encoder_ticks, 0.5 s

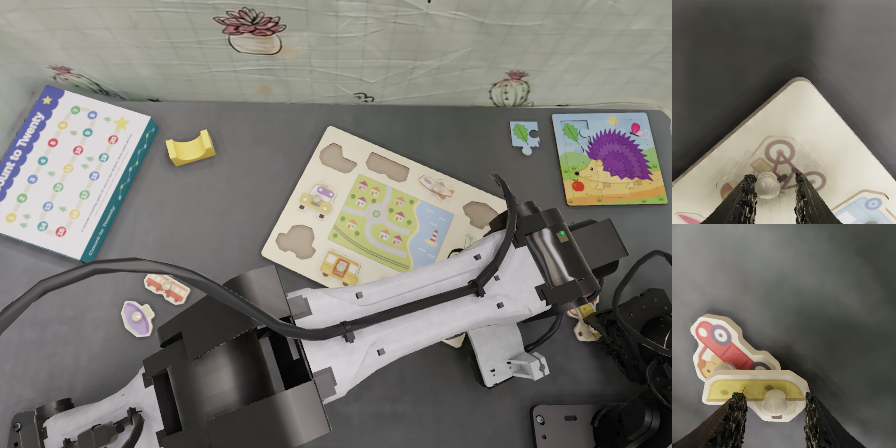R joints -17 42 19 -57 -13 45, 122 -307 24, 24 17 -96, -84 -46 -29, 32. L joints -71 139 118 -71 0 87, 155 -123 23, -2 3 -100, -37 93 4, 21. Camera 82 33 627, 29 -2 -96, -1 -100 1
1854,2525,2269,1401,1900,2560,32,1246,3630,3396,1235,2052,3040,21

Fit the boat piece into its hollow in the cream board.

1855,2530,2274,1401,1899,2559,0,1246,3614,3448,1174,2050,3030,32
